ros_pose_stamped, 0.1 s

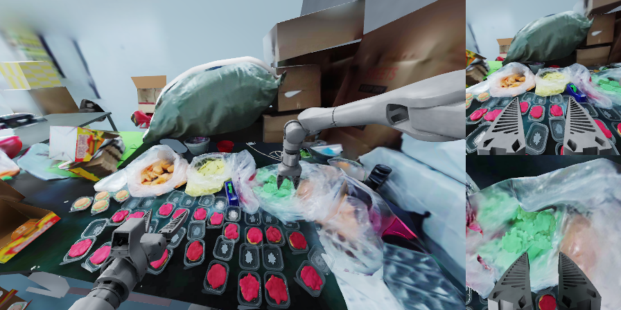R 565 -270 120, 6 -15 -99, -17 -97 14, 77. L 348 259 214, 93 -1 -35, -1 -100 -2, 119. Base. Camera 48 26 657, 84 -1 -54, -1 -100 0
right_pose: {position: {x: 0.5645, y: -0.2705, z: 0.1202}, orientation: {x: 0.993, y: -0.084, z: 0.037, w: 0.074}}
right_gripper: {position: 0.0767}
left_pose: {position: {x: 0.3482, y: 0.2587, z: 0.2136}, orientation: {x: -0.823, y: 0.011, z: -0.568, w: 0.003}}
left_gripper: {position: 0.1187}
base: {forward: 0.0000, left: 0.0000, turn_left: 0.000}

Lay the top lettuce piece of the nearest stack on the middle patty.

right_pose: {position: {x: 0.5695, y: -0.2710, z: 0.1146}, orientation: {x: 0.992, y: -0.092, z: 0.034, w: 0.078}}
right_gripper: {position: 0.0784}
left_gripper: {position: 0.1185}
